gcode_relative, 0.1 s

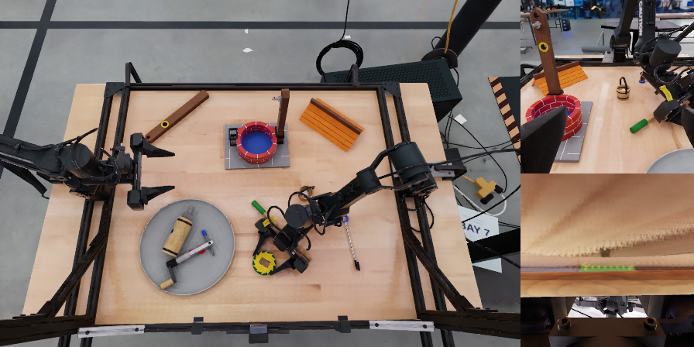R -210 -24 12, -62 66 -43, -73 -68 0, 66. L -13 207 204, 7 -99 -14, -100 -7 -5, 80. Camera -304 6 933, 36 -2 -93, -2 -100 2

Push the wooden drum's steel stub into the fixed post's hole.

T1 G91 G1 X4.9 Y2.6 Z9.2 A-0.6 B1.8 C-1.3 S24.7
